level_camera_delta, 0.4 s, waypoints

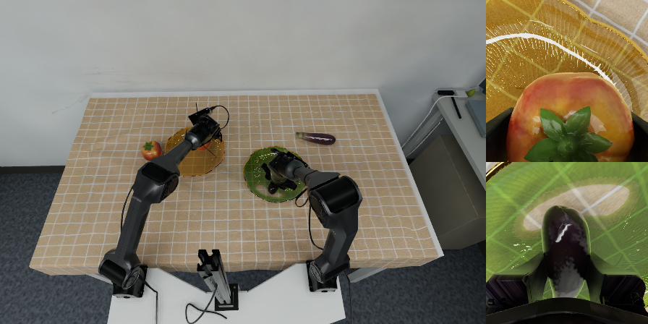R 137 925 491, 8 96 26, -80 -9 60, 36. L -164 912 666, -21 91 36, 85 -1 53, 76. Camera 954, 0 85 53, 100 0 0

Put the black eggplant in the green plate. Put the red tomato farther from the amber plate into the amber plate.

R503504497499499499514 L496507501499500502525
